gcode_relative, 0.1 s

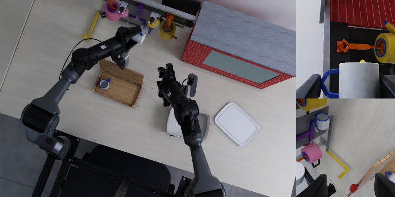R 386 -9 260, 49 51 -71, -73 -22 -65, 51. L 499 126 273, 74 -64 -20, -23 3 -97, 60. Camera 180 -35 1232, 12 4 -99, 34 -94 0

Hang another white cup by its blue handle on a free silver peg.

T1 G91 G1 X-9.3 Y1.5 Z-8.0 A-5.2 B-3.5 C4.1 S51.0
T2 G91 G1 X6.8 Y18.2 Z-19.6 A-2.9 B3.5 C1.9 S48.3
